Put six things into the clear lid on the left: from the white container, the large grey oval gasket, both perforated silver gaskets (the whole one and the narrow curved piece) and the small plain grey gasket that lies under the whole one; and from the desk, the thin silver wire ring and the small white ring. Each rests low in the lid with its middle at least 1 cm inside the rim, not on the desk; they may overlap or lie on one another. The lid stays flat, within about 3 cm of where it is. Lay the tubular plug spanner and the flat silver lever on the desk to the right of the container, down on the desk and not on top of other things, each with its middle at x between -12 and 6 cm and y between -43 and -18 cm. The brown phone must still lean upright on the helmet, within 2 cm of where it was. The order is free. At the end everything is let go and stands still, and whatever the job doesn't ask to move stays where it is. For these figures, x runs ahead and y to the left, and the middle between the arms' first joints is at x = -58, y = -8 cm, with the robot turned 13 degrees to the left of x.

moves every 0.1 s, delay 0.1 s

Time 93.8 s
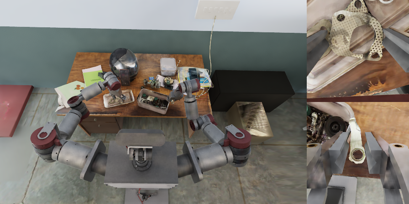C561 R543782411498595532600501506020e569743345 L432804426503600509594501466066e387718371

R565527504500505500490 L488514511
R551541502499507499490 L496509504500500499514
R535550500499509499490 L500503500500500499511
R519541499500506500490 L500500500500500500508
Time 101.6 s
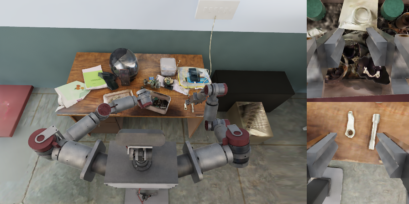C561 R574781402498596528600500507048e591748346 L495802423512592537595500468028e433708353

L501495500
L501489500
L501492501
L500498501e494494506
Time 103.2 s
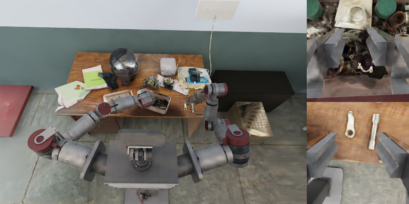C561 R574781402498596528600500507048e591748346 L495800422512592536594500467032e433705354

L490503507501500500515
L491503505e485493514
L494501506
L497504502
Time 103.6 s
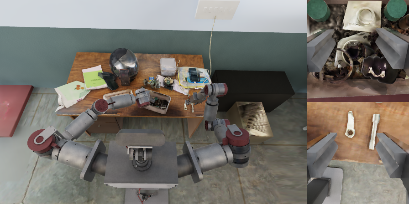C561 R574781402498596528600500507048e591748346 L493801424513592537594500467052e429704357

L500504500
L500502500
L502501499
L504501498
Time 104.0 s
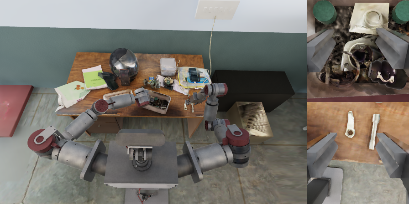C561 R574781402498596528600500507048e591748346 L492802425512592537595500467052e430705357

L505501497
L505501496
L503501497
hold
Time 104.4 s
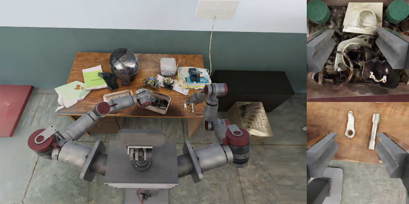C561 R574781402498596528600500507048e591748346 L494802424513592537595500467052e432706355

hold
hold
L499500499
L498500499
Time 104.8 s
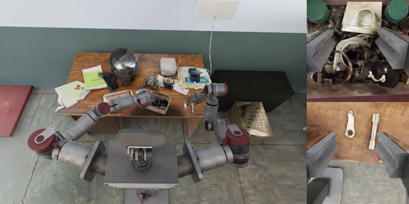C561 R574781402498596528600500507048e591748346 L494802424513592537594500467052e432706355

L500499499
L498499500
L498500499
L498501501
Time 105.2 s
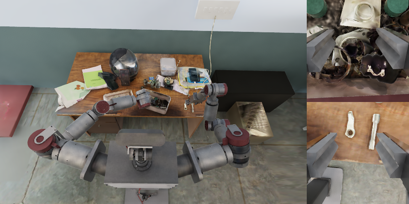C561 R574781402498596528600500507048e591748346 L493803422512592537594501467052e430705356

hold
L500502500
hold
L499502500
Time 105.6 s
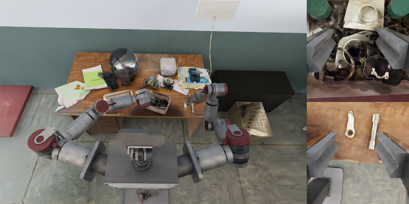C561 R574781402498596528600500507048e591748346 L493803424512592537595501467052e430705357

L499502499
L500502499
L499502500
L500500500
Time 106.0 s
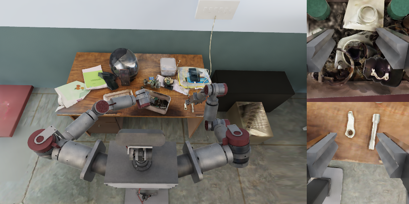C561 R574781402498596528600500507048e591748346 L493803424512592537595500467052e430705356

L500500500
L500502498
hold
L500500499500500500494
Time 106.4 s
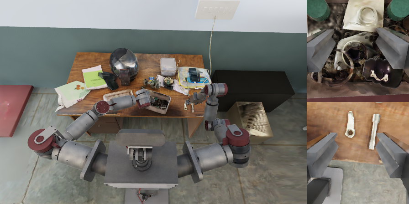C561 R574781402498596528600500507048e591748346 L493803424513592537595500468052e430706356

L500500500500500500494
L499500500500500500484
L499501499500500500487
L499501499500500500491
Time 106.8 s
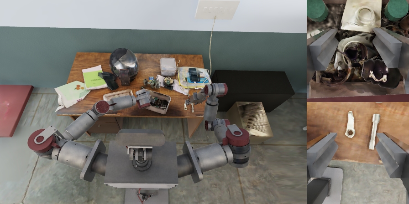C561 R574781402498596528600500507048e591748346 L494803424513592538594500467041e430705356

L499501499499500500495
hold
L499502499
L499502499
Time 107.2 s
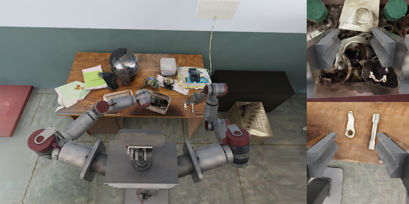C561 R574781402498596528600500507048e591748346 L494802424513592537594500467039e430705356

L499502498500500500507
L499502498
L499501500
hold
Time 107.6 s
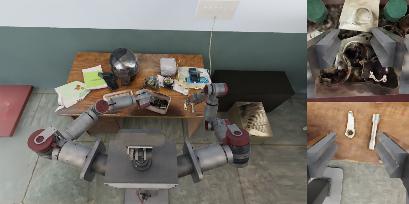C561 R574781402498596528600500507048e591748346 L494802424513592538594500467038e430705357

L499501498
L499501499
L499502499
L499502498
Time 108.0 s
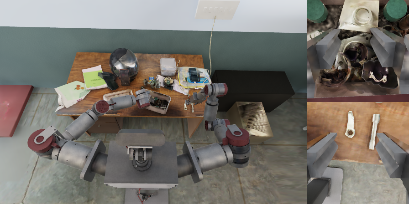C561 R574781402498596528600500507048e591748346 L494802424513592538594500466038e430705356

L499501499
L499502499
L499502498
L499501499
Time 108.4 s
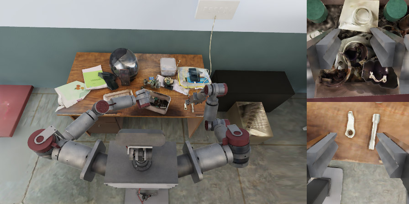C561 R574781402498596528600500507048e591748346 L494802424513592538594500467038e430705356

hold
L499502498
L499502498
hold
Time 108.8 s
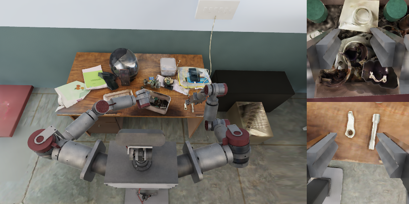C561 R574781402498596528600500507048e591748346 L494802424513592538594500467038e430705356

L499501499
L499501499
L499502499
L499502499
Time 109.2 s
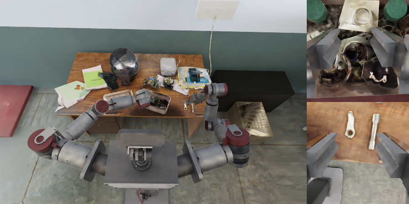C561 R574781402498596528600500507048e591748346 L494802424513592538594500467038e430705356

L499502498
L499501498
hold
L499502499
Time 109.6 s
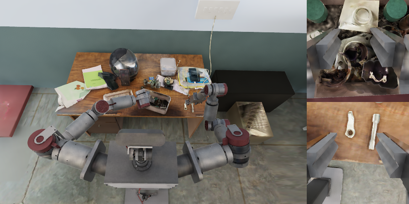C561 R574781402498596528600500507048e591748346 L494802424513592538594500467038e430705356

L499502499
L499502499
L499501498
L499501498
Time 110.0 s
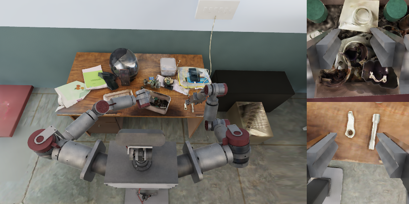C561 R574781402498596528600500507048e591748346 L494802424513592538594500467038e430705356

L499502499
L499502499
L499502499
L499502498
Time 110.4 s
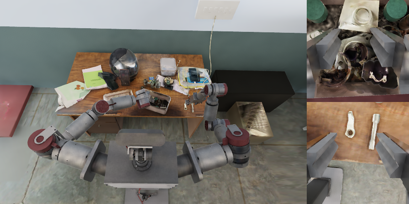C561 R574781402498596528600500507048e591748346 L494802424513592538594500467038e430705356

L499501498
hold
L499502499
L499502499
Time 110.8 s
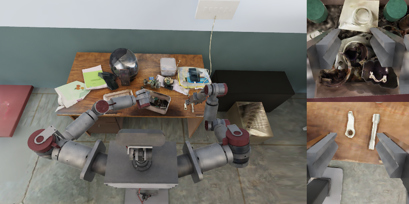C561 R574781402498596528600500507048e591748346 L494802424513592538594500467038e430705357

L499502498
L499502498
hold
hold
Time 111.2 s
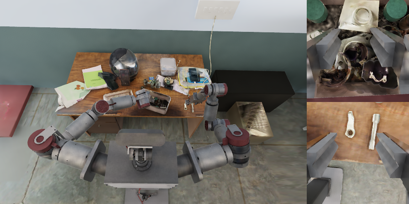C561 R574781402498596528600500507048e591748346 L494802424513592538594500467038e430705357

hold
L499500499500499500490
hold
L499500499499500500491
L499501499499500500494
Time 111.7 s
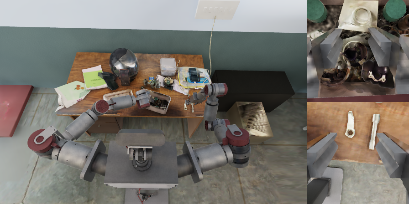C561 R574781402498596528600500507048e591748346 L494802424513592538594500467033e430705357

L499502499500500500495
L499501499
L498501499500500501506
L499502498
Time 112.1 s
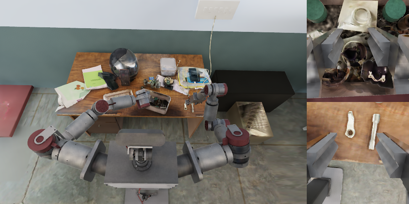C561 R574781402498596528600500507048e591748346 L494802424513592538594500467032e430705357

L499501499
L498501499
L499502499
hold
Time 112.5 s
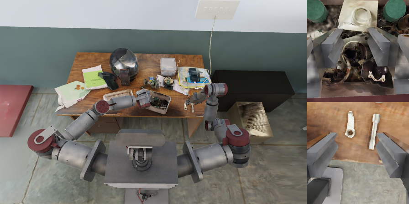C561 R574781402498596528600500507048e591748346 L494802424513592538594500467032e430705356

L499501498
L499501499
L498501500
L499502499
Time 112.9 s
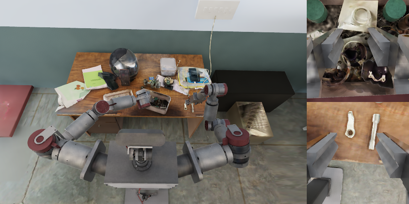C561 R574781402498596528600500507048e591748346 L494802424513592538594500467032e430705356

L499501499
L499501498
L499501499
L499501499
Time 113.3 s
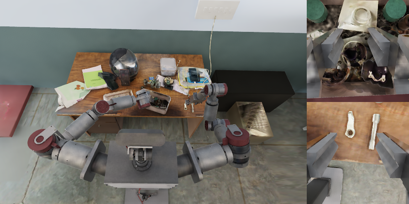C561 R574781402498596528600500507048e591748346 L494802424513592538594501467032e430705356

L499502499
L498501499499500500514
hold
L497500499500499500496
